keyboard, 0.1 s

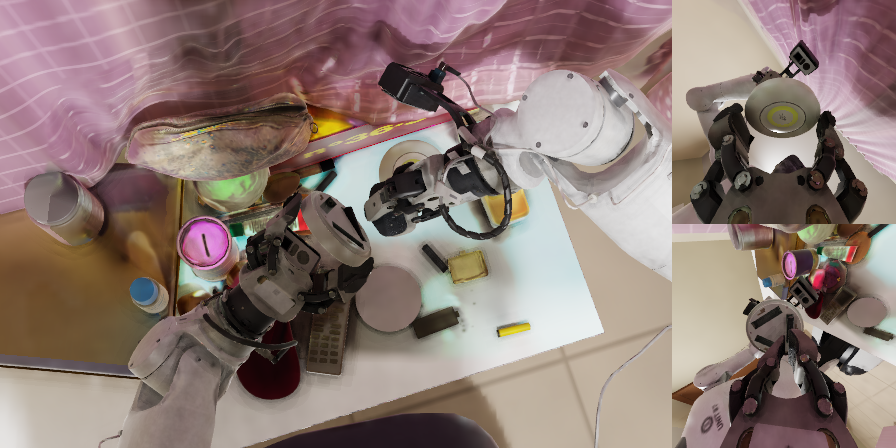R 38 1016 228, -75 63 -19, 62 78 10, 4. L -2 1025 208, 71 -44 55, -71 -41 57, 91. Camera 1288, 0 98 21, 100 0 0

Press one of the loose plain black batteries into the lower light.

R> a1 f3 w1 k2 q1 j2 L> x37
